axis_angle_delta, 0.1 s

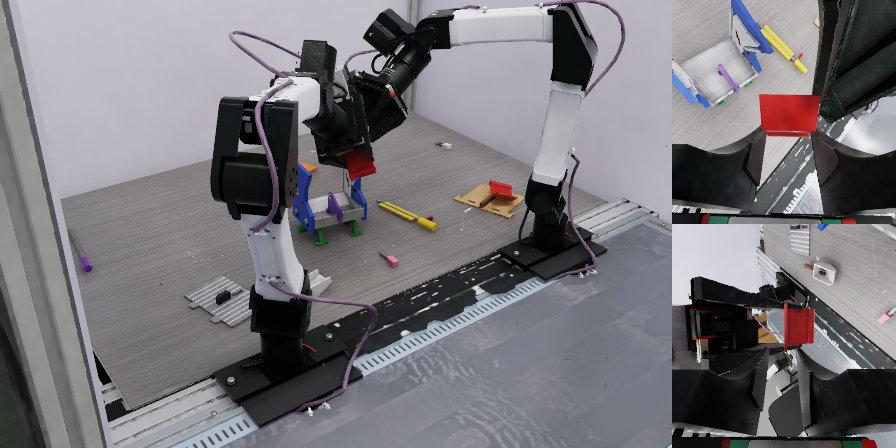R 208 -11 253, -7 83 -55, 1 -55 -83, 29. L 192 24 214, 33 -73 -60, -66 -63 40, 49. Camera -726 720 745, 71 -50 -50, -58 -82 0

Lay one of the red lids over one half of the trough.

right position: 0.9 0.7 -0.8; rotation: -0.31 -0.82 -0.48 2.3; gripper: 2.9
left rotation: 0.10 -0.90 -0.42 0.1; gripper: 0.7
